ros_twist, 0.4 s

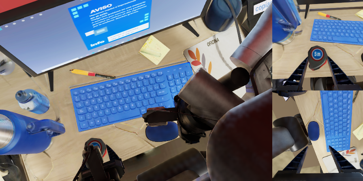R 169 -68 94, 2 8 -100, 94 -34 -1, 74. L 194 183 16, 72 -6 -69, -9 -100 -1, 60. Camera 154 78 887, 17 -9 -98, -45 -90 0

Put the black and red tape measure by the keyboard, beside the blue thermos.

right_twist: {linear: {x: 0.000, y: 0.000, z: 0.000}, angular: {x: 0.00, y: 0.00, z: 0.00}}
right_gripper: {position: 0.075}
left_twist: {linear: {x: 0.000, y: -0.001, z: 0.002}, angular: {x: 0.00, y: 0.00, z: 0.00}}
left_gripper: {position: 0.075}
